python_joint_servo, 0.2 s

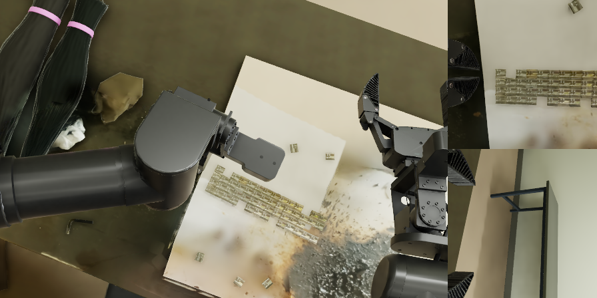R joints -2 -9 4 -90 -10 11 4, 591 -222 156, 95 13 -27, 13 -99 -3, 105. L joints -53 23 -85 -89 -21 54 -73, 397 79 53, -9 1 -100, -97 21 9, 9. Camera 285 9 977, 15 3 -99, 23 -97 0
right.servo_j([-0.027, -0.153, 0.066, -1.564, -0.169, 0.192, 0.068])
right.gripper.move(0.105)
left.servo_j([-0.925, 0.407, -1.491, -1.547, -0.360, 0.942, -1.279])
left.gripper.move(0.009)

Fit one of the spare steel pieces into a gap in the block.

left.servo_j([-0.893, 0.516, -1.484, -1.662, -0.383, 0.958, -1.236])
left.gripper.move(0.036)
